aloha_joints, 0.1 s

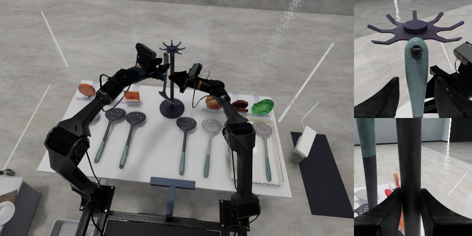R joints 17 135 -115 -82 -60 72, 515 34 263, 26 97 -1, 97 -26 1, 19. L joints -21 95 -89 -48 20 53, 473 68 370, 78 -55 -28, -58 -81 -4, 37. Camera -133 -40 913, 54 4 -84, 11 -99 3
[-0.358, 1.666, -1.551, -0.841, 0.347, 0.917, 0.37, 0.298, 2.352, -2.013, -1.437, -1.055, 1.256, 0.19]

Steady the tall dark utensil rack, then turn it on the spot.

[-0.358, 1.666, -1.551, -0.841, 0.347, 0.917, 0.38, 0.294, 2.350, -2.011, -1.440, -1.049, 1.255, 0.00]
